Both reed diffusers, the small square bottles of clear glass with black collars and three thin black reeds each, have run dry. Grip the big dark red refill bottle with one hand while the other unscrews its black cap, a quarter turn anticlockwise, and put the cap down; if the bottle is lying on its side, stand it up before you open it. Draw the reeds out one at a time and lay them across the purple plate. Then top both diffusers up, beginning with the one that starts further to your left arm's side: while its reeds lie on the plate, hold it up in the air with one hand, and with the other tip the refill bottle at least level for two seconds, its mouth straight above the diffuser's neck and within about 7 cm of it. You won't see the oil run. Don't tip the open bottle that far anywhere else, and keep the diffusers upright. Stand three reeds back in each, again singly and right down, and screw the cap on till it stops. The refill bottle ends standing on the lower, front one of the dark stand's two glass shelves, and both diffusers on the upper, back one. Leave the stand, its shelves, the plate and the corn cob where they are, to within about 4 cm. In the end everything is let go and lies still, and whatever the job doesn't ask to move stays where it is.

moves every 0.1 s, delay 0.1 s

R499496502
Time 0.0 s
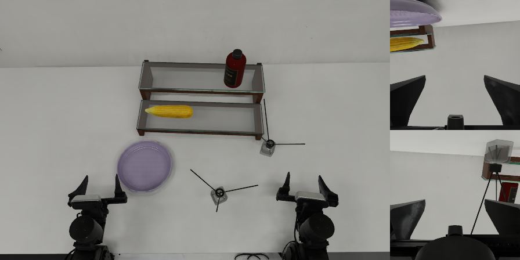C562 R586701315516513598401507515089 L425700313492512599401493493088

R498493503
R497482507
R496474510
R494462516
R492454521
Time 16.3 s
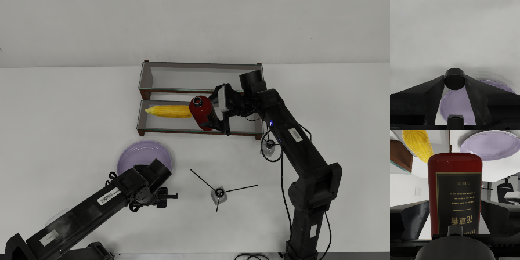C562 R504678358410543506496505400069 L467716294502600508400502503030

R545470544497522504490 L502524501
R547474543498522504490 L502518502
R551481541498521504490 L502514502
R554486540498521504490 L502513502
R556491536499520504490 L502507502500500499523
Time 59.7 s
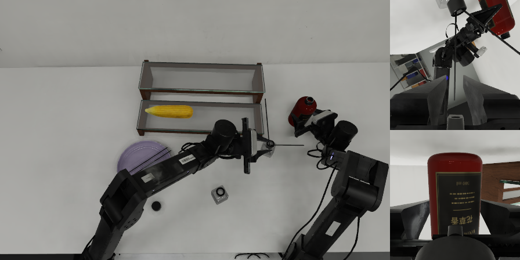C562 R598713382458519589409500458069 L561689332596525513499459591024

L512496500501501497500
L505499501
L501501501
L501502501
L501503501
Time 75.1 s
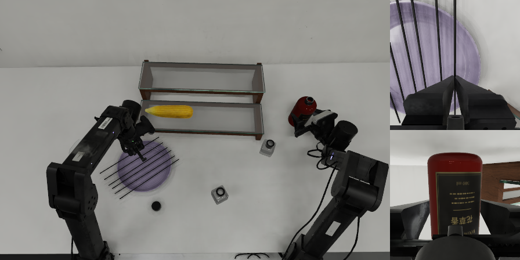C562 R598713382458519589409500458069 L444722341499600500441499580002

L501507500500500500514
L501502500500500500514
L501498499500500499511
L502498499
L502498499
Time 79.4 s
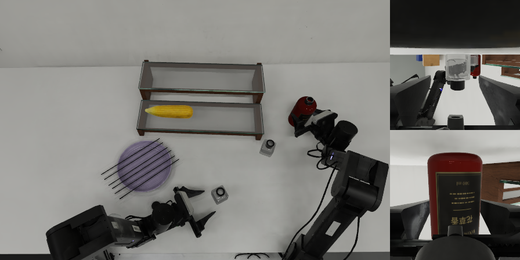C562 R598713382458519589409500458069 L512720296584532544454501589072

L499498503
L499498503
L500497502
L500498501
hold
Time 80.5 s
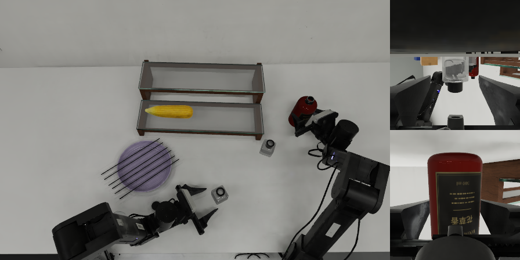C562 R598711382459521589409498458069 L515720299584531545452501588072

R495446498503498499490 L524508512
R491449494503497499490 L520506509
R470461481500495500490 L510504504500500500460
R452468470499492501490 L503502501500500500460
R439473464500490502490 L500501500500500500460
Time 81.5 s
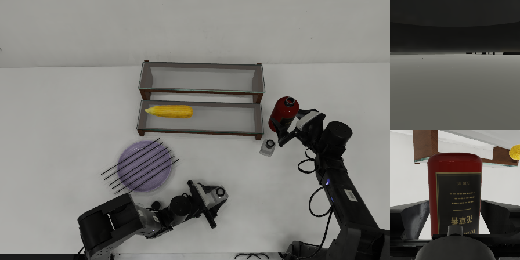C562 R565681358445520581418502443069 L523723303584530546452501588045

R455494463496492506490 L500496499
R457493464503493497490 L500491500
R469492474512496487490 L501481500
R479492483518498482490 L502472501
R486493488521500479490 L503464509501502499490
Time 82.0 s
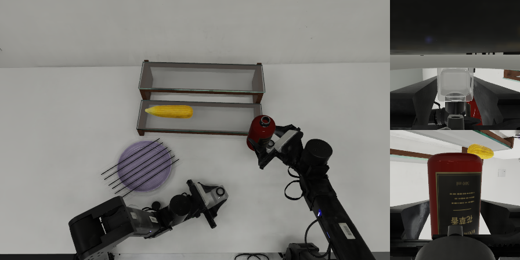C562 R546680341436521574426506433069 L523719303583532545452501588045

R487492489522500479490 L503463516500504500490
R487488489520500481490 L503465521500506500490
R487486489519500483490 L503469521500507501490
R489488491514501489490 L503478515500506501490
R491491492509501493490 L502483511501504500490
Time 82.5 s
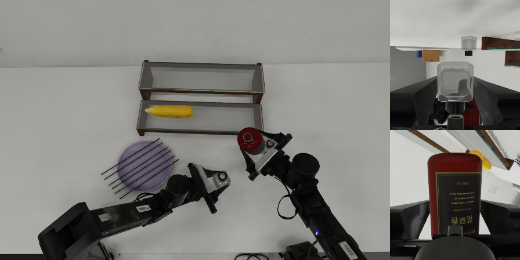C562 R539680335440519578434544439069 L524704311586531541456502590045

R496490496506501497490 L502491505
R500490499504501499490 L501493502
R501491501503501501490 L501493501
R501491501503500501490 L501493501
R500490501504500502490 L501494501
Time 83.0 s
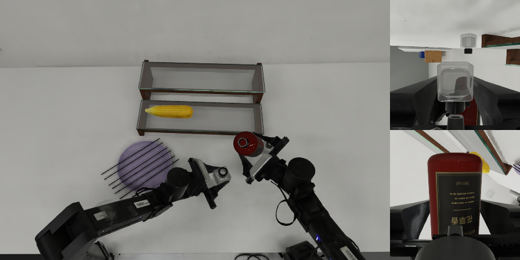C562 R538680333442520579436549441069 L524702313586532539458502591045

R500490501504500502490 L502493501
R500490501503500501490 L501494501
R500494500 L501496501
R500497500 L500498501
hold
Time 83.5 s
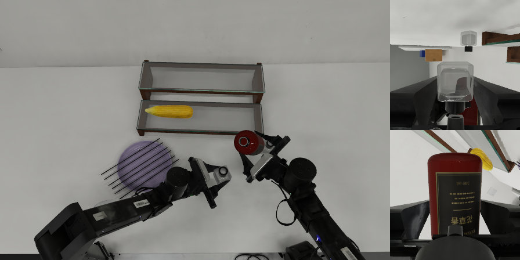C562 R538678333442517579436550442069 L524701313587531539459501591045

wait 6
R498499500502500498490
R497499500505500496490
R497500499509500491490
R497501498513500486490
R497503497516501482490
R497503497518501479490
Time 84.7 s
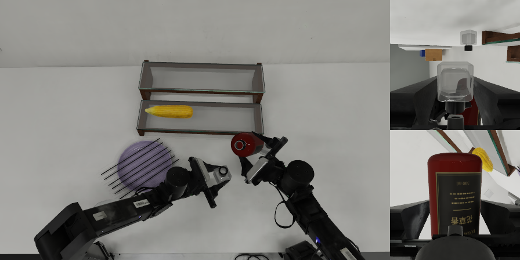C562 R536677333442514580443563448069 L524701313587531539459501591045

R497502498519502478490
R498501498520502478490
R498500498520502478490
R498499497520501478490
R499497498520501478490
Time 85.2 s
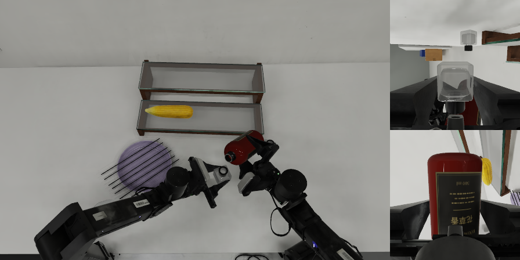C562 R534678331445508583468590470069 L524701313587531539459501591045

R501497499520502477490
R502494501520502477490
R503493501519502478490
R502493501517501481490
R501493500515502483490
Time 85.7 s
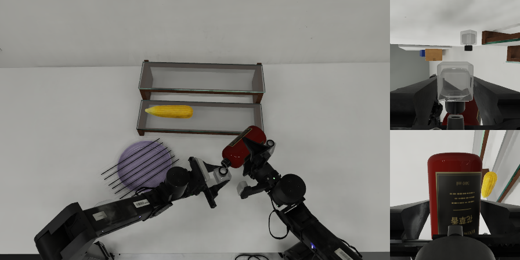C562 R533675330447500585498600499069 L524701313587531539459501591045

R501495500511502487490
R501496500508501490490
R501499500504501495490
R501499500502501498490
hold
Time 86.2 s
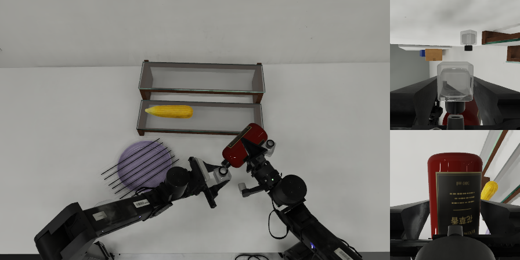C562 R533673331447497585513598512069 L524701313587531539459501591045

hold
hold
hold
hold
hold
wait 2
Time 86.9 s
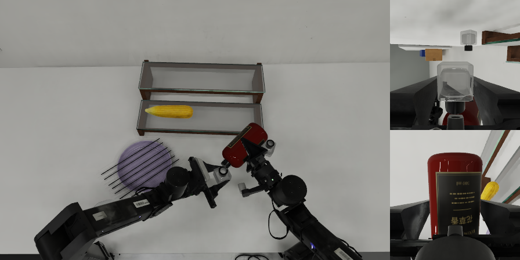C562 R533673330447496585514598513069 L524701313587531539459501591045

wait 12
R503502501498501502490
R505503503496501504490
R505507503492501510490
R502510502488500514490
R500511501483500518490
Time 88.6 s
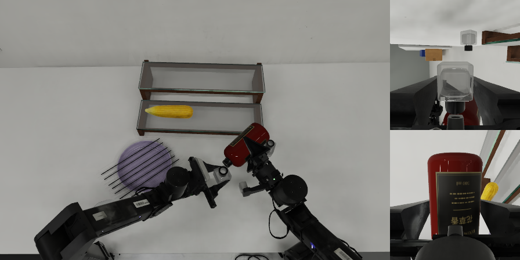C562 R535674331449497586507599507069 L524701313587531539459501591045

R500510500481500521490
R500508500480500522490
R500505501480500523490
R502503503480499523490 L498499508
R503502503480499523490 L495498516500499500490
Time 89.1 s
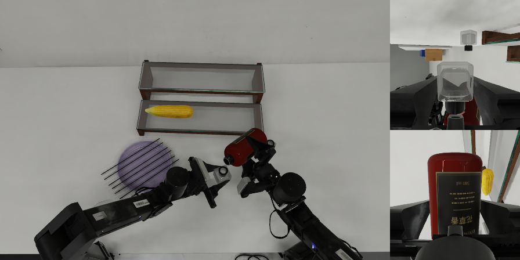C562 R535678331449506586477595480069 L524700313587531539459501591045

R504501505481499523490 L489497531500496501490
R506500506481500523490 L485497542499493502490
R515492515485505523490 L483494553499490501490
R523485523487511523490 L480492560499487501490
R527481527489514523490 L479491564499486501490
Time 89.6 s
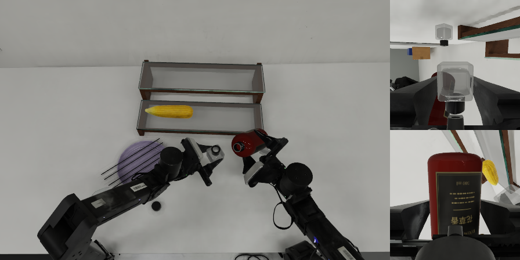C562 R540677336450511586447574459069 L518696333582530548449501586045

R526481526490515523490 L479491565499485501490
R525483524490515523490 L478492565498485501490
R525483523489515523490 L478492565498484501490
R525483523490516523490 L477492565498483501490
R526484524490516523490 L477493565498483501490
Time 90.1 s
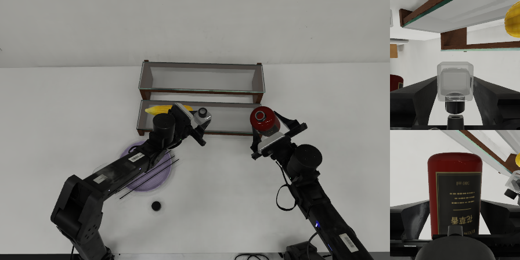C562 R551668348468511594417544466069 L508689364569529566431500572045

R526485524490516523490 L476493565497483501490
R527485524491516523490 L475494565497483501490
R524486521492514521490 L476498562497483501490
R522487519493512519490 L477502560497483501490
R518490516495508513490 L480508551497485500490
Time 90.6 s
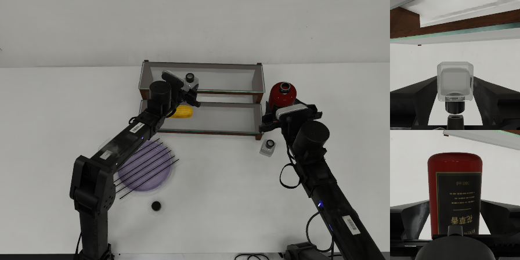C562 R563660360487516598402511485069 L497683395550529582415500552045

R515493513496506509490 L482511543497486500490
R508497507497503504490 L488517529497490500490
R503499502 L492520519497492501490
L496522509498496500490
L498521504499497500490
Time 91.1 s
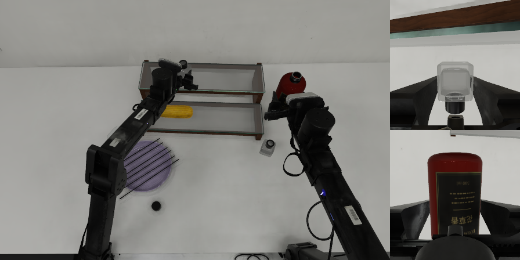C562 R567658364492520598400501491069 L491688411536530588407501538045

L499518502
L499517502
L499512501499499500529
L499508501499499500529
L499505501499499500525
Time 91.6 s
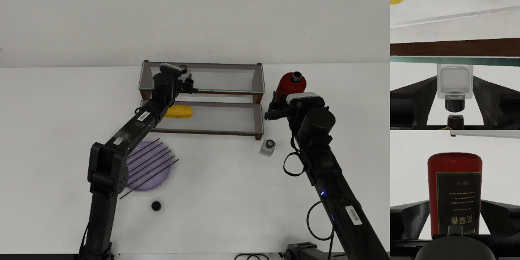C562 R567657364492520598400501491069 L490693411535530589407501537057

L499507500498499500506
L499508500
L499509500
L499508499
L499507499
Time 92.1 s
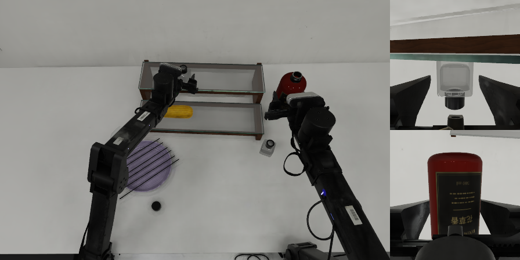C562 R567658364492520598400501492069 L490693412535529589407501536072

L500506499
L500503500
L500502500
hold
hold
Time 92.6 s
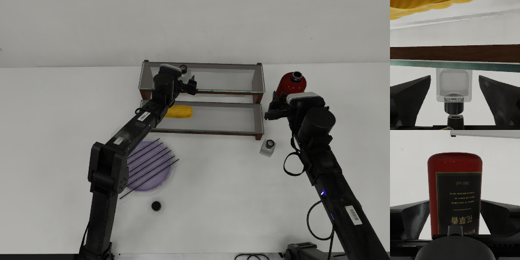C562 R567658364492520598400501492069 L490694412534531589407501536072

hold
L498497495
L496495490
L492488481
L490481475
L492479468
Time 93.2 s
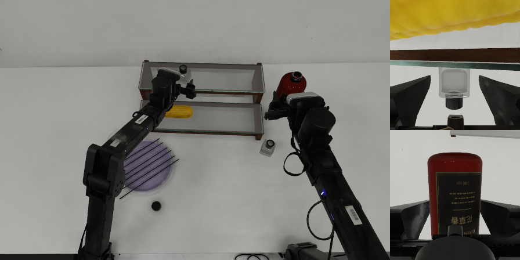C562 R567658364492520598400501492069 L488694406534533588407501536072

L496482464
L515494456501500500500
L531503451
L544510448500501500500
L546511450
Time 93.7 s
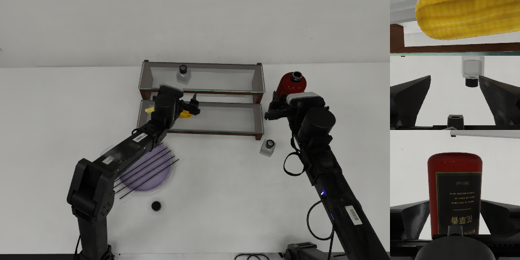C562 R567658364492520598400501492069 L494693386534534588407501536072

L545511453501500499500
L545511454
L546513455
L546514455501500499500
L546518455
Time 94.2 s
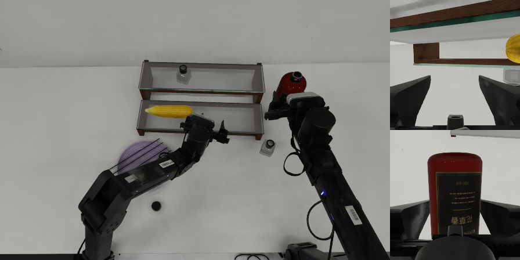C562 R567658364492520598400501492069 L518700363536534587408500538072

L546518456
L548518458501500498500
L549517460
L551518465502500498500
L552520469502500498500
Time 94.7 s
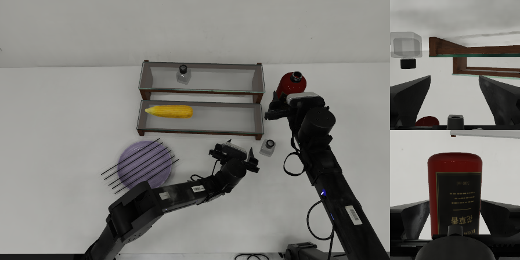C562 R567658364492520598400501492069 L543711343539533586409500541072

L545519481
L538516491
L524510500
L514507502
L506504502
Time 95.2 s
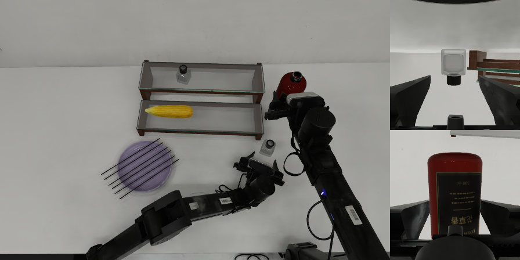C562 R567658364492520598400501492069 L562718336540531586409501541072

L502501501
hold
hold
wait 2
L502502505
L504504510
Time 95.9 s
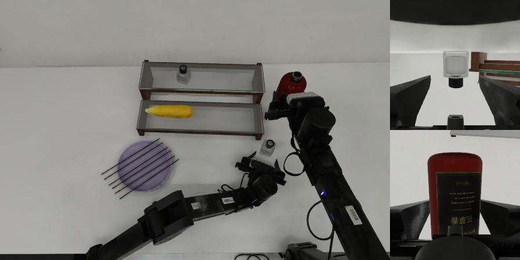C562 R567658364492520598400501492069 L564719337539531587409501541072

L506507517
L508509522
L509509522
L509509520
R497502501501498500490 L507507514
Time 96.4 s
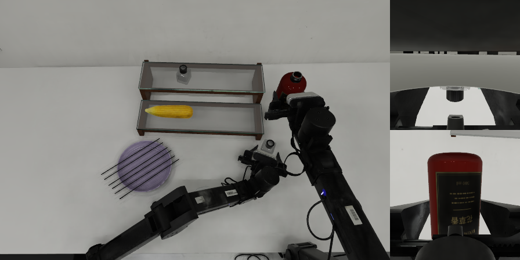C562 R567658364492520598400501492069 L567722345538531587408502539072

R494505502501496499490 L505505511
R490508502501492499490 L503503506500501501460
R487510502501489499490 L501502502500501500460
R485511502500485500490 L501502500500501500460
R483511502499482501490 L501501500500501500460
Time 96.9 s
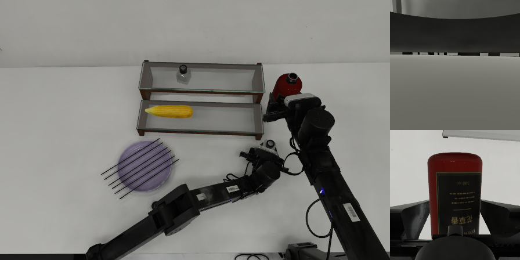C562 R564660365483519597402500482069 L568723349538531587408502540044

R481513502498480501490 L501501500500501501460
R479515501498478501490 L500502500500501501460
R479513501502479498490 L501501500
R479510501507479496490
R480509500506479496490 L500493500
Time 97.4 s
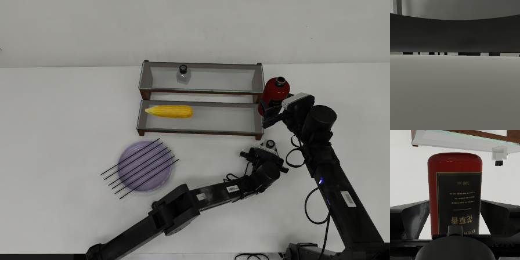C562 R556666366456520587411499455069 L569723348539531587408502540044

R481512499502479498490 L499486500
R483512498496480502490 L498477498
R485510497492481505490 L498468497
R485511496492481505490 L494474484502500497490
R484515496494481504490 L489486471502499497490
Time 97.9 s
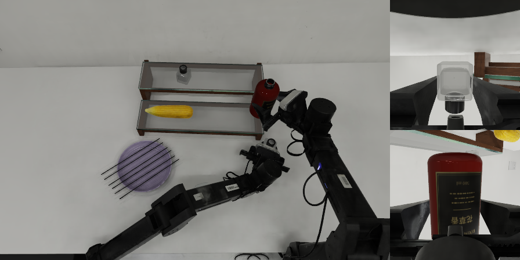C562 R550670367432520571427497432069 L567718347539533586409500541044

R485514496502484498490 L484494462
R488511495510488493490 L480491460501499497490
R491506496515492490490 L472476480502503495490
R491506497517494488490 L466467498502507494490
R491508497516495488490 L461466515502512494490
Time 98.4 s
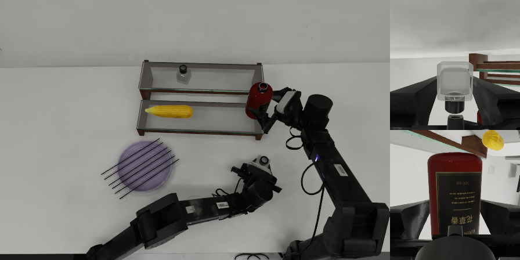C562 R546673367423518562439510421069 L558718331543535583411498546044

R492509498516496487490 L459470522503516496490
R494508499515497488490 L465472522503518497490
R495508499514497488490 L472470520503519497490
R495508499511498490490 L481469516503517496490
R494509499509498491490 L485471514502514496490
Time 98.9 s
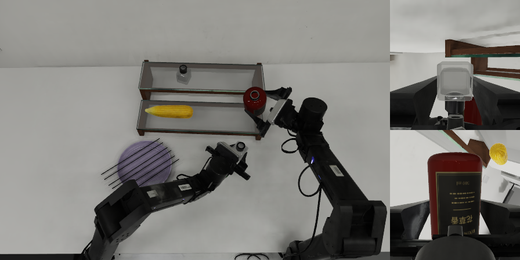C562 R544675367424516563447540425069 L539709340562534571425501566044

R494509499506498494490 L489475510502510497490
R494509498504497496490 L491479507502507498490
R496508497501498498490 L496485503502504499490
R497507497 L499489501
R497506497 L501490500
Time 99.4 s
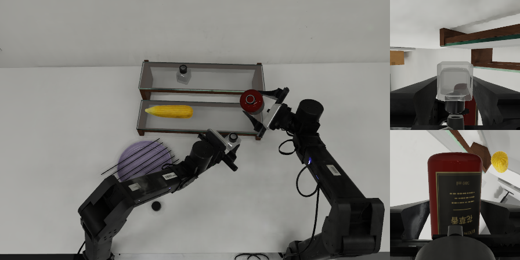C562 R542676368424516564451551429069 L533703344570534563433501574044

R497505497 L501489500502500497490
R497505497 L501488501502499497490
R498504498 L501490501502499498490
R499504498 L501494500
R499503498 L501496500
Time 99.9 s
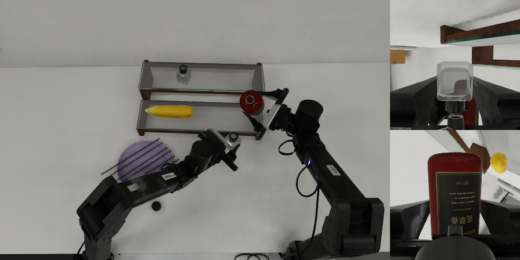C562 R542677368424516564451551429069 L534701344571532563433501575044

R499502499 L501498501
hold
hold
hold
hold
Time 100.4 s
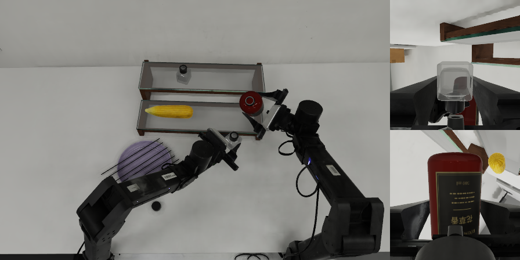C562 R542677367424517563452550428069 L534700344571531564433501574044

R499499499503500498490
R498499498506499496490
R498500497511500493490
R498499497515501490490
R498499498520501487490
R499498498523501485490
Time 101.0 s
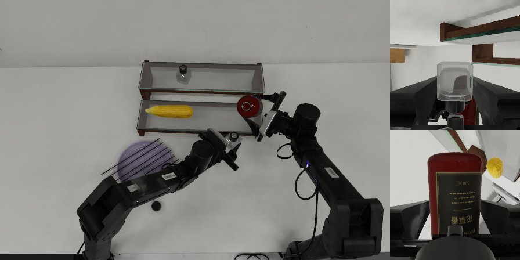C562 R541678365424515563458563435069 L534700344571531564433501574044

R499498497525502484490
R499498497525502484490
R500496498526502484490
R500495498526502483490
R501494500526502483490
